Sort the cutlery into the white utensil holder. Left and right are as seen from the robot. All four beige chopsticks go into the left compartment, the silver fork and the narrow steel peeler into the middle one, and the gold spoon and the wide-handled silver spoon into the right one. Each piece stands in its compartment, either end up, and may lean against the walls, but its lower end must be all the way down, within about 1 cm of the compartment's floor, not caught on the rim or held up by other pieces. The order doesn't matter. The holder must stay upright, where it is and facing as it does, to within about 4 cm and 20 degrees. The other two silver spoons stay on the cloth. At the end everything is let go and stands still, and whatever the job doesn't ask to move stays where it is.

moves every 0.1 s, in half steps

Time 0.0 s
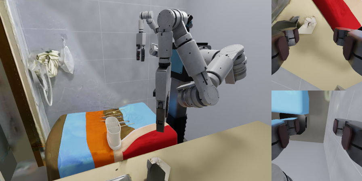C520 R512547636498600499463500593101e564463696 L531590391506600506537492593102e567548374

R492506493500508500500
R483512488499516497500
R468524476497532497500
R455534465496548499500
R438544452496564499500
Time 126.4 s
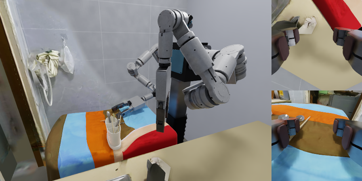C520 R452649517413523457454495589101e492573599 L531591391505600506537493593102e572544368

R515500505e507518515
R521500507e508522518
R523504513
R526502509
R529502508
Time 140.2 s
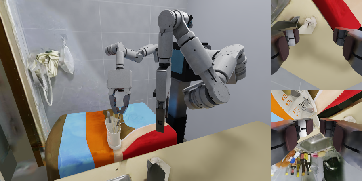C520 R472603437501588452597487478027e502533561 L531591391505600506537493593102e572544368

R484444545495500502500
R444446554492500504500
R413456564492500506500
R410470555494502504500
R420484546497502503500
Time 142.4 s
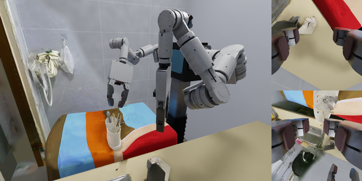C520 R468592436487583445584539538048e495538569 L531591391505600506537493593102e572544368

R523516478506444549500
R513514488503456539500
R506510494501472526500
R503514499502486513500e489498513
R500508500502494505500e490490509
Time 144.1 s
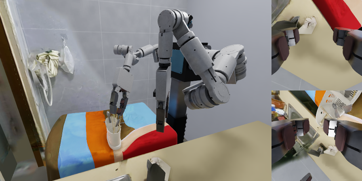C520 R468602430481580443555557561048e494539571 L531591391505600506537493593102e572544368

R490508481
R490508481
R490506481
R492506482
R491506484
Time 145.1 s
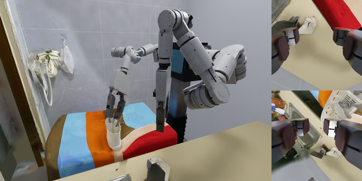C520 R464603423481580443555557561048e498534566 L531591391505600506537493593102e572544368

hold
R502490505
R503478510
R499456521
R500436530
R489426555
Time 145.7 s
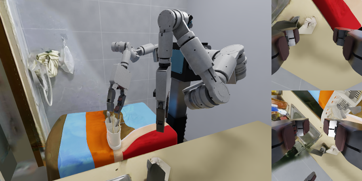C520 R465594430481580443555556562048e494532571 L531591391505600506537493593102e572544368

R481422578
R466440594e438484584
R458458604e437490599
R457480597499502502540
R463490580499502502540
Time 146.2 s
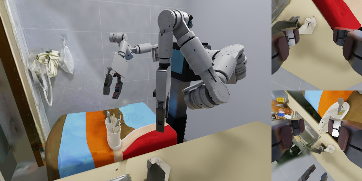C520 R457580454481579442555557561081e481529590 L531591391505600506537493593102e572544368

R476498555500500500525
R482500534500500500513
R492500516
R499500504
hold
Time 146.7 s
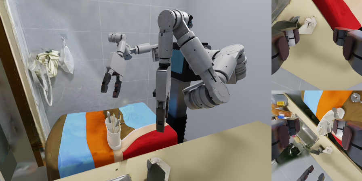C520 R454581460481580443555557561101e478530596 L531591391505600506537493593102e572544368

hold
hold
hold
hold
hold
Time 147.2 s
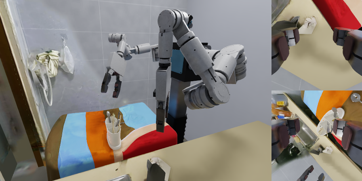C520 R454581460481580443555557561101e478531596 L531591391505600506537493593102e572544368

hold
hold
hold
hold
hold
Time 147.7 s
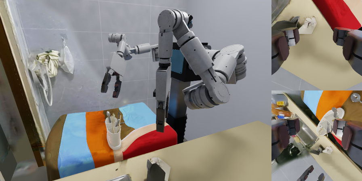C520 R454581460481580443555557561101e478531596 L531591391505600506537493593102e572544368

done
